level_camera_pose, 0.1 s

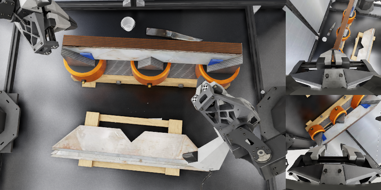R 144 547 168, -20 59 78, -79 -57 23, 55. L -176 543 322, 61 76 24, 28 8 -96, 0. Camera 805, -1 97 26, 100 1 0
R536637292480559578421443523055 L456636331561576524528508404000

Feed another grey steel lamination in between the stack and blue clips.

R529639287474564572413452511055 L456635331561575524528508404000
